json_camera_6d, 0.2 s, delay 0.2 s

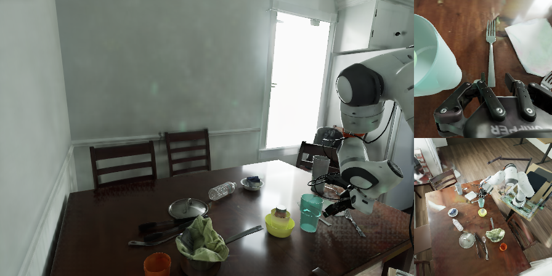R 540 334 997, -28 67 68, 90 -6 43, 45. Camera 580, 3 -98 -22
{"arm": {"position": [0.540, 0.334, 0.997], "rotation": [-0.330, -0.736, 0.591, 0.902, -0.061, 0.428], "gripper": 0.045}}

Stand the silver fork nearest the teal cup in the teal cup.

{"arm": {"position": [0.542, 0.338, 0.994], "rotation": [-0.335, -0.726, 0.601, 0.904, -0.067, 0.423], "gripper": 0.045}}
